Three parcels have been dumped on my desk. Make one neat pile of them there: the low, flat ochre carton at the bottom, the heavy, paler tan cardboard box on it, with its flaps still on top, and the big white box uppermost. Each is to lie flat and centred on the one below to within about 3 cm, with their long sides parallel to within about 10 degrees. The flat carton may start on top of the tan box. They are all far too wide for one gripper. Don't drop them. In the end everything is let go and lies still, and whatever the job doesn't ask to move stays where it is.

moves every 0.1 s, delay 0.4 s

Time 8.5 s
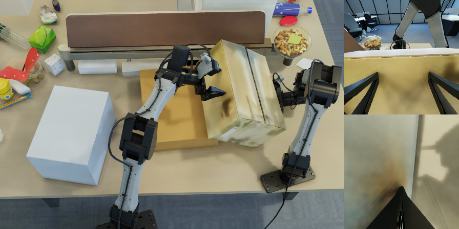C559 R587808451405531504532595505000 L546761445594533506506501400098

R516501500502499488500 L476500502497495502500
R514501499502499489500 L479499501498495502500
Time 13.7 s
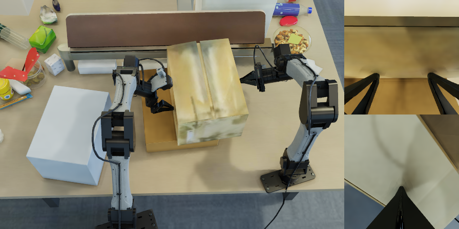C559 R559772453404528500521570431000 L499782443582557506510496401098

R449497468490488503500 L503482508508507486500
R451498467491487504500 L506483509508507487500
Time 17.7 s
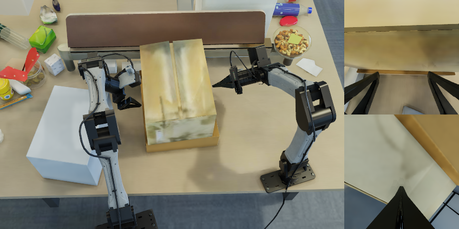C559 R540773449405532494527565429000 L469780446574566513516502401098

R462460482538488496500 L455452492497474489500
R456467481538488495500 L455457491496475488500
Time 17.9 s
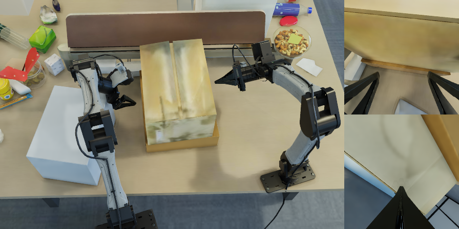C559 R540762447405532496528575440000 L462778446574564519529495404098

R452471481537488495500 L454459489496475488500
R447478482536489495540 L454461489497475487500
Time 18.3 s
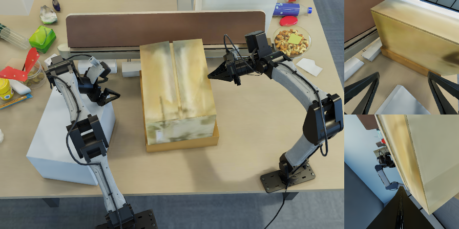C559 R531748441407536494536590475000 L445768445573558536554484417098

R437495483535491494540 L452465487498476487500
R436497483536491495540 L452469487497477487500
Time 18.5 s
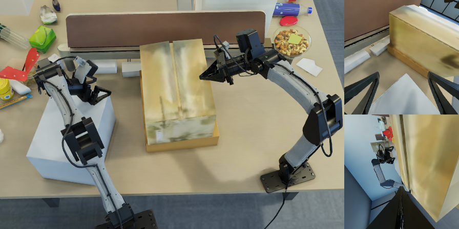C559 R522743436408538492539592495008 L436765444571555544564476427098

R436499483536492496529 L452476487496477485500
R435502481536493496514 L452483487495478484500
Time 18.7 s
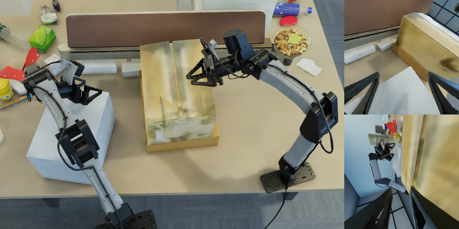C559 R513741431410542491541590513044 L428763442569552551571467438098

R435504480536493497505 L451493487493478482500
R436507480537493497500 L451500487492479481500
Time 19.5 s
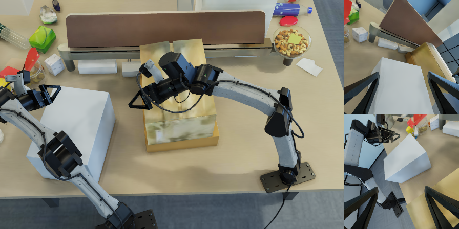C559 R470745412416554498534557575097 L394757434552542575576437483098

R466542489532495494500 L475536482486485473500
R478550494529496491500 L480543481485486472500
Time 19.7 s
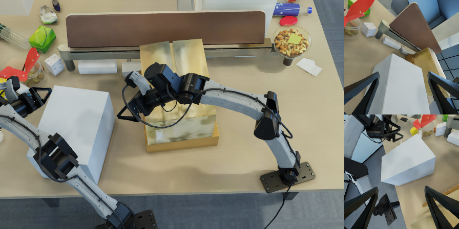C559 R460749407416555502530543585097 L387761431549540578568427495098

R485554498527497490500 L483549481484487471500
R496558503524497488500 L488550481484489472500
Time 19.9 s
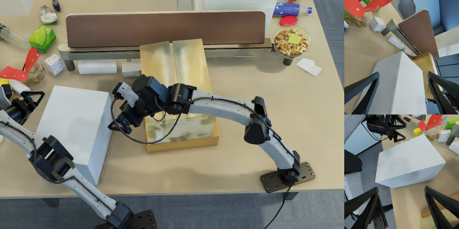C559 R452756403418556506526528593097 L382766429547540579558419507098

R504568506522498485500 L491549481485490474500
R507563507517499485500 L495540484488492479500
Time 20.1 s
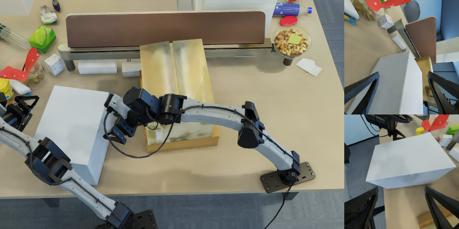C559 R448764400420559511522513597097 L378771426545540580546413517098

R507551505514499488500 L497531487490494484500
R503530502509500493500 L499518491493496491500
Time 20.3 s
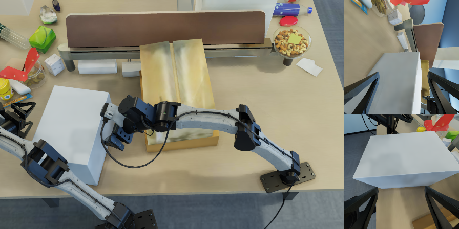C559 R446771400422560516520500598097 L375779423546539580532409527098

R500516499506500497500 L500510494496498495500
R498510497504501498500 L501506495497499497500
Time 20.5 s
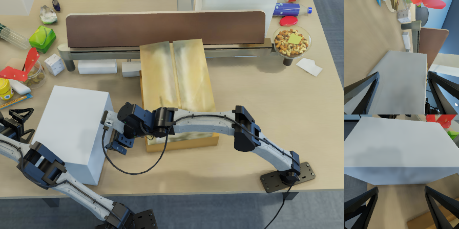C559 R447780401426564520518490598097 L373786421547539579518408535098

R498510497503501498500 L500504496
R498510497503501498500 L499504496
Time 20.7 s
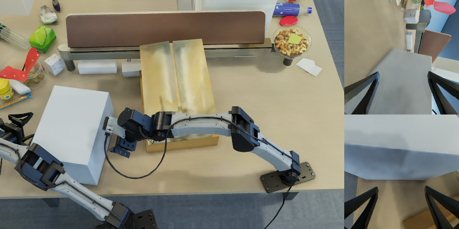C559 R448787402430567523516484597097 L373790419548539579510408539098

R498509496502501499500 L499504496
R498508496 L500504496
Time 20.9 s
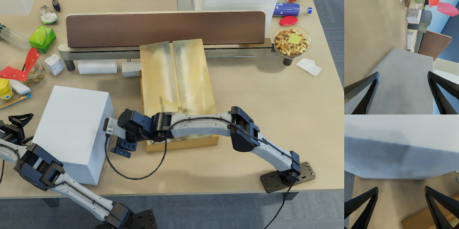C559 R448788403430568524515482597097 L373791419548539579507409540098

R499504498 L500504497
R500503500 L501503498
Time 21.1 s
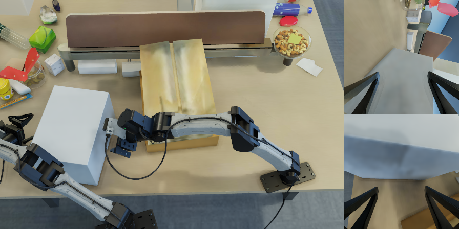C559 R448788403430567524515481597097 L373791419548539579507409541098

R500503501
R501503501
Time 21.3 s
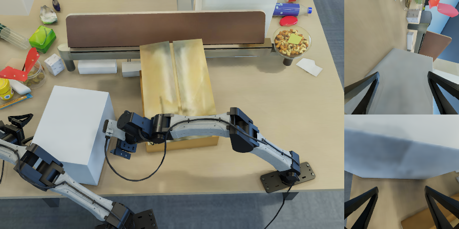C559 R448790402431568525515480597097 L373792419548539579506409541098

R501503500
L500498500
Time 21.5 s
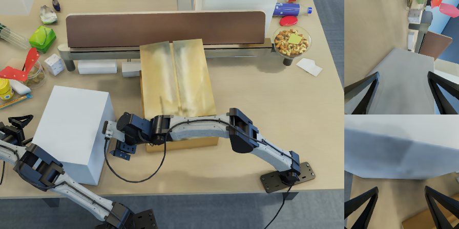C559 R448790402431567525515479597097 L373792418548539579506409542098

L500498500
L500498500
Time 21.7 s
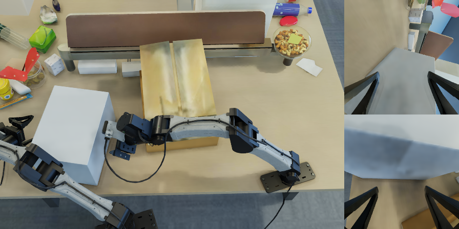C559 R448790402431567526515479596097 L373793418548539578505410542098

L500498500
L500498500
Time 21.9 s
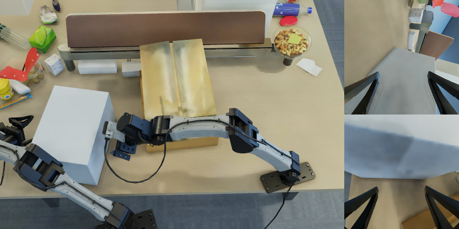C559 R448791402431568526515479596097 L373793418548540578505410542098

L499497500
R486498502499500502500 L511498499500502500500
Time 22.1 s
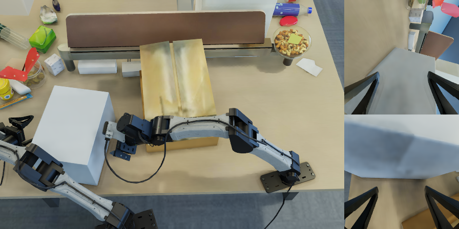C559 R448791402431568526515479596097 L373793418548540578505410542098

R472498503498499504500 L523499497500505500500
R468497504498499505500 L529496496501506500500
R473494504498499505500 L527487498503506503500
R480486503498499507500 L524484502502506504500
R483479501498499509500 L525487506501507503500
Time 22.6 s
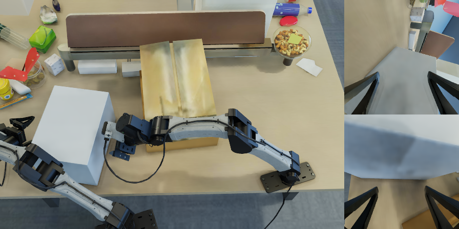C559 R446792402431568526515479596097 L375795417550539577503410544098

R489480500498499507500 L519490508501506503500
R492482501498499506500 L513491507501505504500
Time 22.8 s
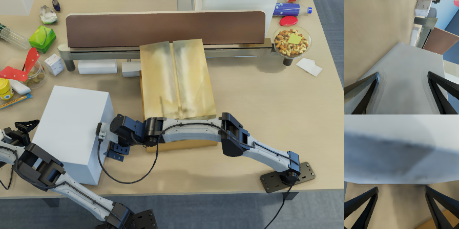C559 R441794403431567526515479597097 L379797415553538576500411545098

R493483500499499505500 L511491507500504503500
R493483500499499505500 L511491507500504502500
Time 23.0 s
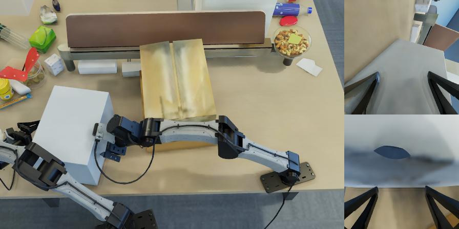C559 R438794403429566525515480597097 L382796414554538575501411545098

R493483500499499505500 L511491507500503502500
R494483501499499506500 L510491507500503502500
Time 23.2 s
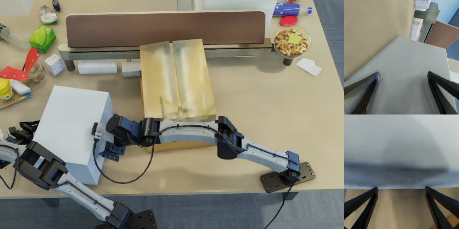C559 R438794403429566525515480597097 L383796414555538574503410544098

R494483500499499506500 L510491506
R495485500499499505500 L508491506
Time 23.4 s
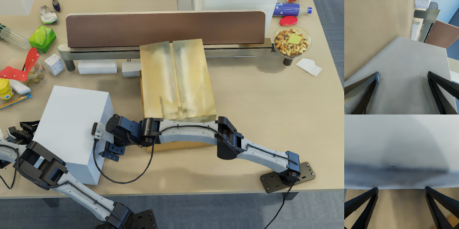C559 R438794403429566525515480597097 L383796414555539574503410544098

R496486500499499504500 L508491506
R496485500499499504500 L507492505
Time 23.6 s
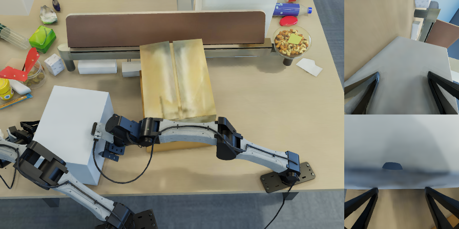C559 R437794403429566525515480597097 L383796414555540574505411545098

R496484500499499505500 L507492505
R496485500499499505500 L507492505
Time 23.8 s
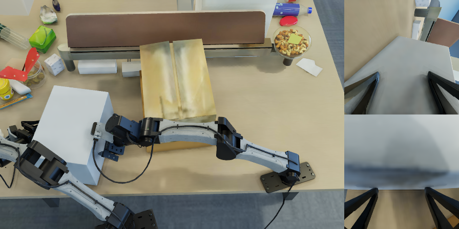C559 R437794403429566524515480597097 L383796414555541573507411545098

R496485500499499504500 L507492505
R496485500500499504500 L507492505
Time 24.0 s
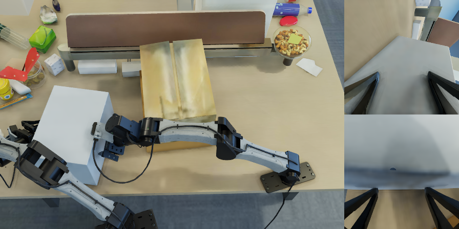C559 R437794403429566524515481597097 L384796414555541573507411545098

R496484500500499505500 L507492505
R496485500500499505500 L507492505
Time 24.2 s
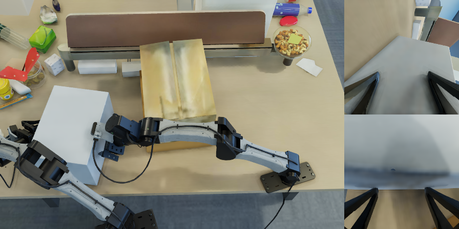C559 R437794403429566524515481597097 L384796414555541573507411545098

R496485500500499504500 L507492505
R497485500500499504500 L507492505
R496485500500499504500 L507492505
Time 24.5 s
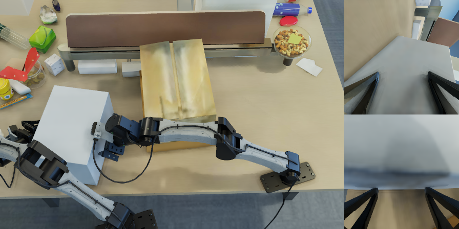C559 R437794403429566524515481597097 L384796414555541573507411545098

R492479500500499507500 L518495506499504496500
R488472499500498511500 L530499508496507494500
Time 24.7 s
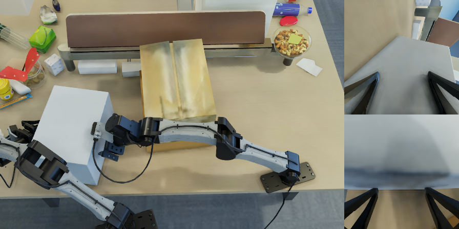C559 R437794403429566524515481597097 L384796414555541573508411545098

R484450499500498517500 L538493512496508491500
R481428499500497523500 L546488516496509489500
R482408499500497527500 L544473519500507489500
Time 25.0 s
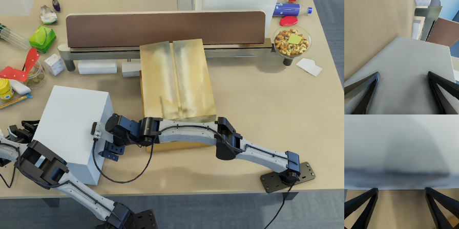C559 R437794403429566524515481597097 L384796414555541573508411545098

R483389499500497531500 L542459522504504489500
R485383498499496532500 L542446523506503489500
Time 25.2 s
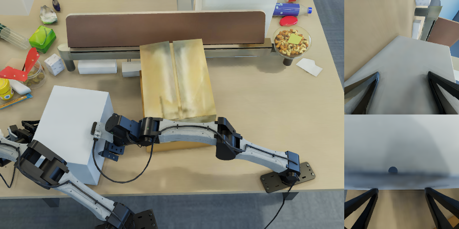C559 R437794403429566524515481597097 L384796414555541573508411545098

R487378497498495532500 L542437523507502488500
R491373495497493533500 L545428524509501485500
R494367492497490533500 L547420524511500482500
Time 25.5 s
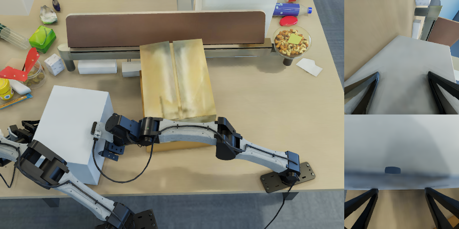C559 R437793403429566524515481597097 L384795414555542573508411545098

R502361488497485533500 L555406524512499479500
R508361484497480533500 L561395523514499477500
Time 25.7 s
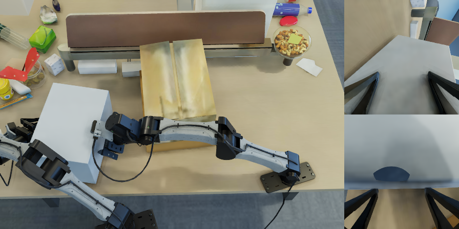C559 R437791404428564525516481597097 L384790415552542574512410543098

R513363481496477532500 L569385520515500476500
R517371480496475530500 L575379518516502475500
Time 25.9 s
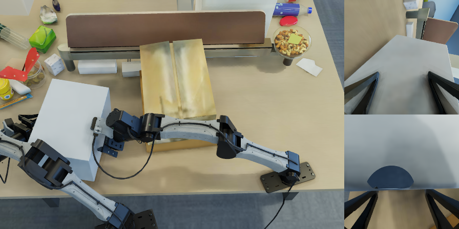C559 R437787405426563524515482597097 L384783415550542576514410540098

R517381478495476528500 L580377516516505475500
R517394476494477525500 L585373515518507477500
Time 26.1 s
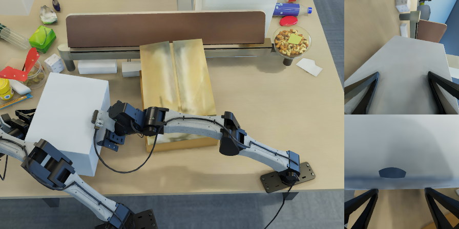C559 R438778407421558520513483598097 L385774415548539579512408538098

R516407477494480522500 L590366513520510482500
R515418477495482520500 L596357507521513485500
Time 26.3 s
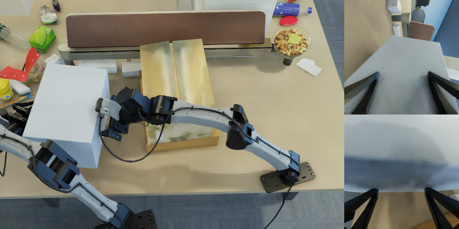C559 R441764409416552514508485599097 L388761415545535582508407536098

R521430477495483516500 L606364504521517486500
R526445479496484512500 L616372503521521488500
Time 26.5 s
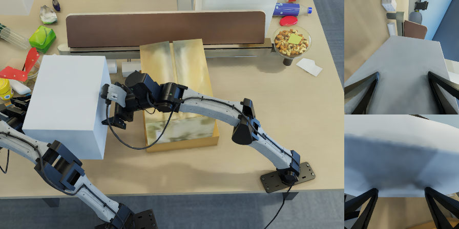C559 R445750412411544507502488599097 L391752415544533583499407537098

R534464483496485508500 L626388503520526489500
R538480485497485505500 L633400501520530490500
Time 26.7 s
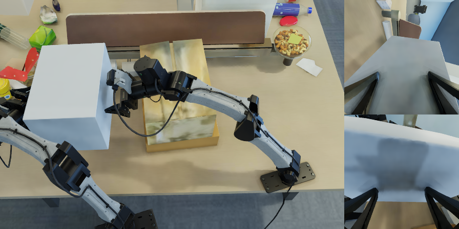C559 R449737415407536502498489599097 L395741416542532585495407537098

R540498487498487502500 L634415500520534491500
R539510489499487500500 L633426496519536490500
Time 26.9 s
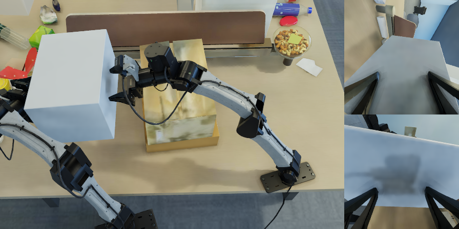C559 R454724418404527498496491599097 L401730418543531585491408538098

R538517489499488499500 L631437494518539488500
R537519490500488499500 L629441491517541487500
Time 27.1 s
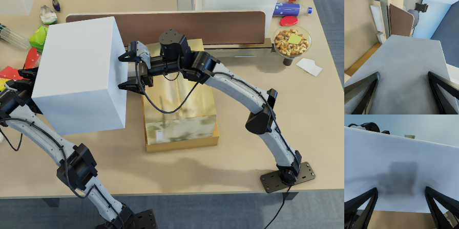C559 R463714421402520497495492600097 L410723421547530583487409540098

R538518489501487500500 L628443487517543486500
R538516488502485501500 L627442484518544485500
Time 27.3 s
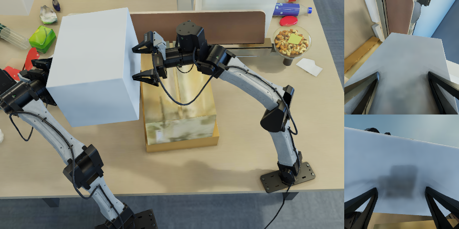C559 R474710425402517497495493600097 L421718425552530580488410542098

R538513489504483502500 L625445483517544483500
R539511488504481503500 L623450480515544482500
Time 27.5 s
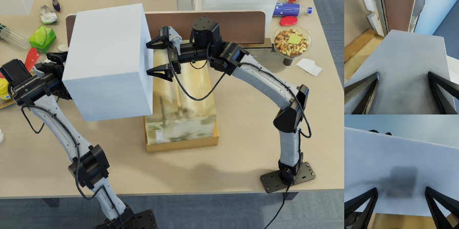C559 R484710429401517497496494600097 L432718429558531575489411545098

R539509487504478504500 L622454476512543482500
R540505485505476505500 L620456472511543483500
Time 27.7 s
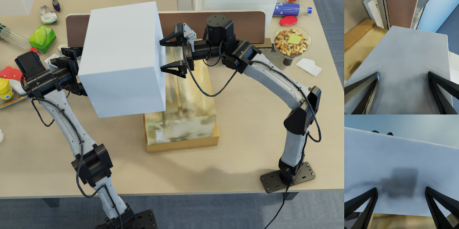C559 R494710433401516498497496600097 L442718433565531570490413548098

R536504483504476505500 L614461469511541485500
R531504481503477504500 L609467467511540487500
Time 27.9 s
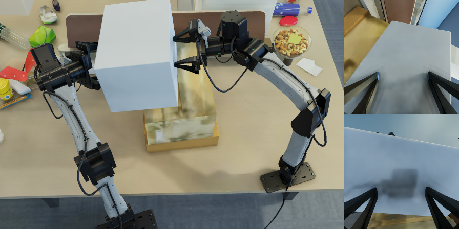C559 R504711438401515498497495600097 L452719438571529564492413548098

R516512476502480504500 L593477463512539488500
R503518473502482504500 L579485461513539489500
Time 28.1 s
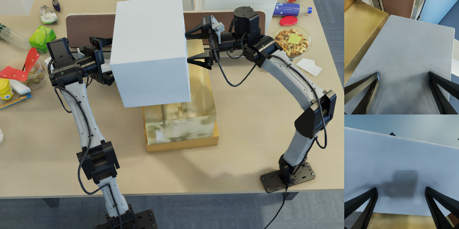C559 R514712443401514496495495600097 L462719442576526559492413548098

R491524468502484503500 L566492459513537490500
R487525466502485502500 L562494460514536491500
